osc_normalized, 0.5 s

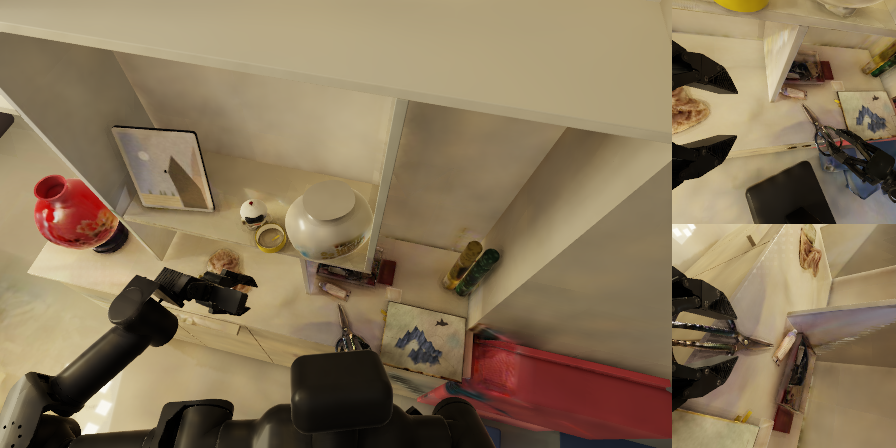R 265 -56 39, 83 31 -47, 35 -94 0, 48. L 359 225 255, 19 -42 -89, -90 30 -33, 55. Camera 12 -1 1268, 49 -1 -87, -2 -100 0

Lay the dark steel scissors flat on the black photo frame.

[0.047, 0.015, -0.073, -0.001, 0.016, 0.016, 0.08, -0.003, 0.000, -0.002, 0.000, 0.000, 0.000, -0.07]
